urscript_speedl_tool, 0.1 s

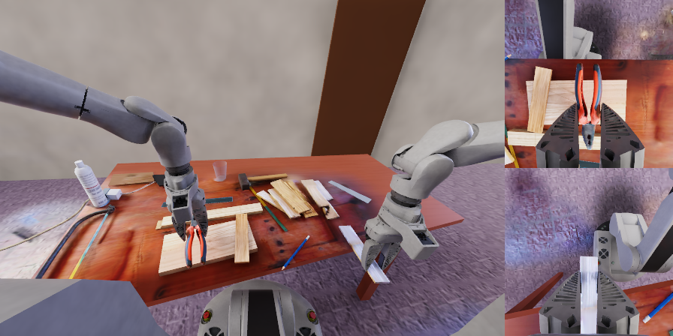R 359 532 329, -1 100 -5, -100 -1 -5, 39. L -188 481 403, 0 100 1, -96 0 -26, 54. Base. Camera 562, 0 51 86, 100 1 0

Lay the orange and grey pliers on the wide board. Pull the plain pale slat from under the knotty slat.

speedl(in_tool([0.000, 0.000, 0.000, 0.00, 0.00, 0.00]), a=5) # right
rq_move(198) # right
speedl(in_tool([0.034, -0.073, 0.037, 0.00, 0.07, -0.04]), a=5) # left
rq_move(178) # left
set_base([0.000, 0.000, 0.00])
